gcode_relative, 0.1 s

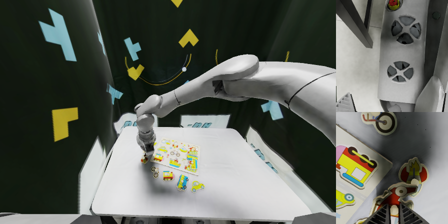R 331 147 57, 30 10 -95, -35 94 -1, 10. L -117 216 -151, 24 -1 -97, 12 -99 4, 119. Base. Camera -118 24 598, 86 -1 -51, 0 -100 1

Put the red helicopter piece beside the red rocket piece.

T1 G91 G1 X-0.2 Y8.9 Z-0.3 A0.1 B0.0 C1.5 S0.0
T2 G91 G1 X0.0 Y0.0 Z0.0 A0.0 B0.0 C0.0 S119.3
